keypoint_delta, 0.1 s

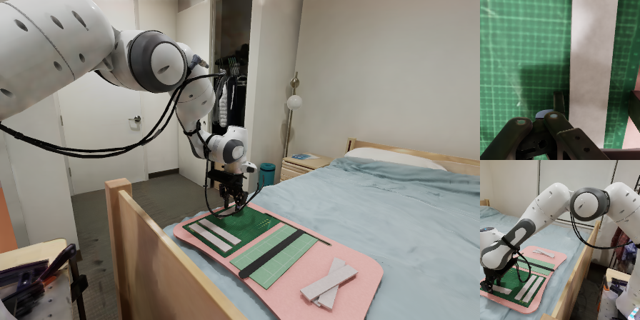R -7 429 815, -1 100 1, -78 -2 62, 55. Camera 458, 2 26 97, 100 -7 0

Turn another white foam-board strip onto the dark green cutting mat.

R503497500508498492501502498
